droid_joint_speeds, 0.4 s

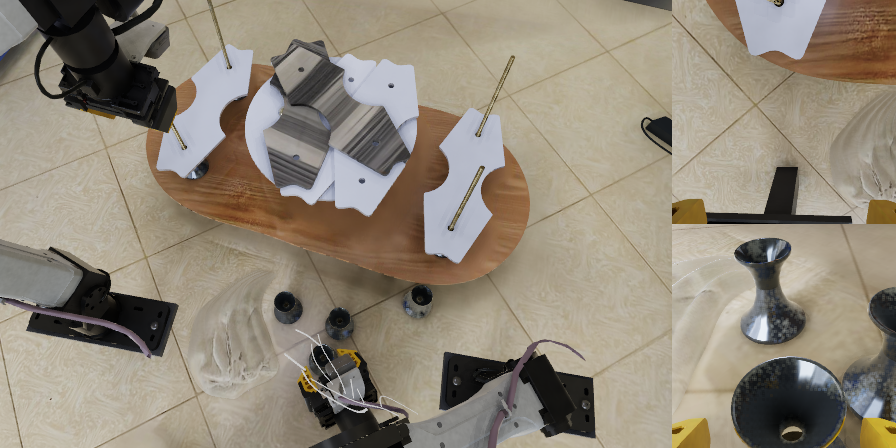R joints 122 150 32 50 72 70, 6 -29 49, 74 61 -30, 62 -78 -6, 56. L joints -20 79 84 -90 -7 -15, 225 252 380, 13 10 -99, -6 -99 -11, 57. Camera -101 -75 875, 41 8 -91, 18 -98 -1

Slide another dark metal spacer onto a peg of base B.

[-0.07, 0.08, 0.02, 0.19, -0.04, -0.15, 0.41, 0.00, 0.00, 0.00, 0.00, 0.00, 0.00, 0.40]
